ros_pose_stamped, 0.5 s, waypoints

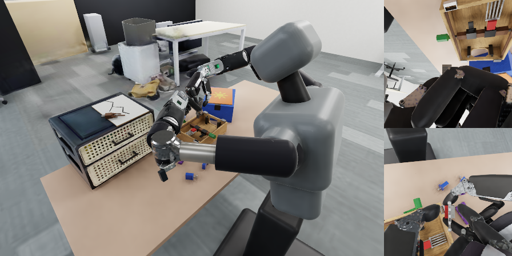R 366 -8 250, -44 41 -80, 39 89 24, 25, tips 23 25 160, 9 59 150, -2 34 79, -16 33 80, -26 24 71. L 371 -5 216, -32 -59 -74, 93 -36 -12, 18, tips -23 26 160, -10 54 147, 2 34 81, 17 33 81, 27 23 72. Camera -56 613 679, 49 -64 -59, -80 -61 0
right_pose: {position: {x: 0.3660, y: -0.0076, z: 0.2495}, orientation: {x: -0.157, y: -0.935, z: -0.175, w: 0.266}}
right_gripper: {position: 0.0252}
right_thumb: {thumb_x: 0.0230, thumb_y: 0.0253, thumb_z: 0.1595}
right_index: {index_x: 0.0091, index_y: 0.0591, index_z: 0.1497}
right_middle: {middle_x: -0.0019, middle_y: 0.0340, middle_z: 0.0794}
right_ring: {ring_x: -0.0161, ring_y: 0.0333, ring_z: 0.0799}
right_little: {little_x: -0.0257, little_y: 0.0243, little_z: 0.0713}
left_pose: {position: {x: 0.3709, y: -0.0052, z: 0.2158}, orientation: {x: 0.755, y: 0.546, z: -0.328, w: 0.156}}
left_gripper: {position: 0.0175}
left_thumb: {thumb_x: -0.0234, thumb_y: 0.0260, thumb_z: 0.1602}
left_index: {index_x: -0.0101, index_y: 0.0541, index_z: 0.1465}
left_middle: {middle_x: 0.0016, middle_y: 0.0338, middle_z: 0.0810}
left_ring: {ring_x: 0.0170, ring_y: 0.0326, ring_z: 0.0806}
left_little: {little_x: 0.0266, little_y: 0.0233, little_z: 0.0718}

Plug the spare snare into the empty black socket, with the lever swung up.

right_pose: {position: {x: 0.3753, y: -0.0390, z: 0.3166}, orientation: {x: -0.157, y: -0.935, z: -0.175, w: 0.266}}
right_gripper: {position: 0.0330}
right_thumb: {thumb_x: 0.0230, thumb_y: 0.0254, thumb_z: 0.1595}
right_index: {index_x: 0.0091, index_y: 0.0582, index_z: 0.1494}
left_pose: {position: {x: 0.3705, y: -0.0050, z: 0.2156}, orientation: {x: 0.756, y: 0.544, z: -0.329, w: 0.156}}
left_gripper: {position: 0.0000}
left_thumb: {thumb_x: -0.0235, thumb_y: 0.0259, thumb_z: 0.1603}
left_middle: {middle_x: 0.0016, middle_y: 0.0339, middle_z: 0.0809}
